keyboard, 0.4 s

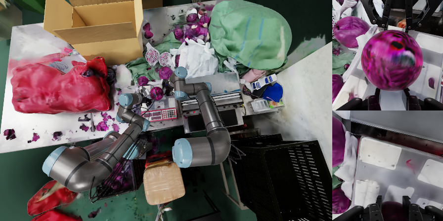R -24 1031 387, -36 93 -5, 37 9 -92, 40. L -136 1031 337, 36 87 32, 49 12 -87, 40. Camera 1198, -1 98 22, 100 1 0

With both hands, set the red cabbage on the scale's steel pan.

R> d2 f4 L> a1 f5 s1 x1
